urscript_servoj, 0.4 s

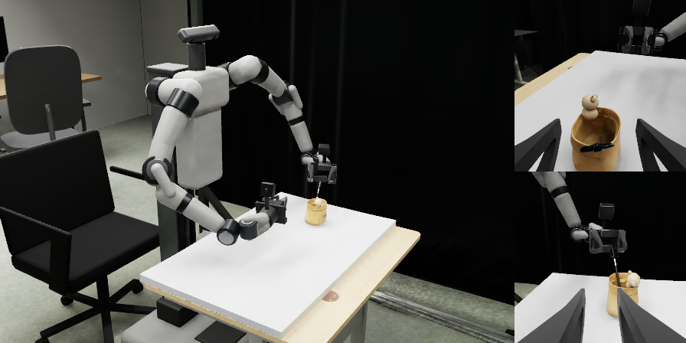R joints -5 41 -39 -86 43 -37 -78, 343 -22 154, -13 98 17, 99 13 3, 26. L joints -22 64 -70 -68 77 -65 -73, 343 247 136, 33 -94 -3, -94 -33 1, 61. Camera 1211 -1462 864, -52 78 -34, 83 56 0
servoj([-0.0914, 0.7196, -0.6752, -1.4954, 0.7556, -0.6500, -1.3565]) # right
rq_move(180) # right
servoj([-0.3864, 1.1143, -1.2276, -1.1856, 1.3516, -1.1292, -1.2684]) # left
rq_move(84) # left

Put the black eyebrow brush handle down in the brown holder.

rq_move(175) # right
servoj([-0.3536, 1.1921, -1.1889, -1.2101, 1.4450, -1.1319, -1.3902]) # left
rq_move(79) # left
